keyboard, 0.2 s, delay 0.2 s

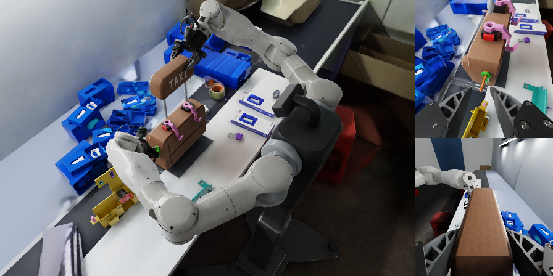R -112 754 980, -53 44 -73, -81 0 59, 60. L -240 990 762, 15 79 59, 94 7 -33, 34. Camera 1227, 0 77 64, 100 0 0

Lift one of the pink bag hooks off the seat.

R> x41 L> d15 r5 w8 i3 q9
